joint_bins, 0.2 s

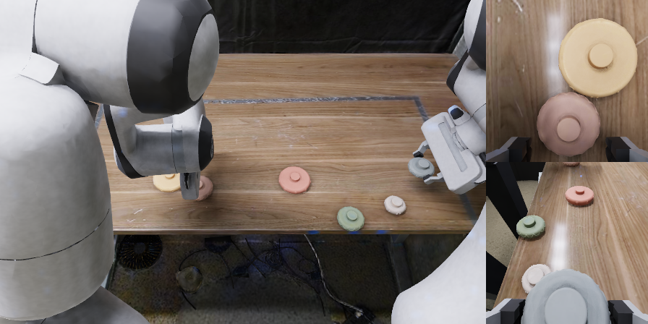R joints 7 23 -36 -134 52 120 -114, 411 -398 105, 0 57 -82, 100 0 0, 62. L joints -32 19 16 -148 -22 165 -40, 423 165 66, 0 0 -100, 100 0 0, 58. Camera -98 54 781, 62 -1 -79, -2 -100 0

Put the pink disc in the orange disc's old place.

128 128 128 128 128 128 128 67 129 129 127 128 127 129 129 188
